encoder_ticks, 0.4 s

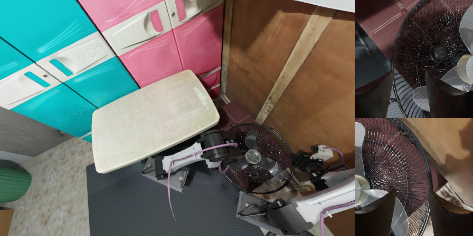R joints -44 151 45 53 -44 -31, 322 -392 -178, 79 20 -57, 13 -98 -16, 46. L joints -59 149 40 54 -45 -59, 253 4 -178, 81 3 -59, 17 -97 18, 45. Camera -7 -12 730, 37 35 -86, 35 -91 -22
1550,3763,2560,2649,1550,1693,46,1382,3748,2498,2661,1536,1372,45

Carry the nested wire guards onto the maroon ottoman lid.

done
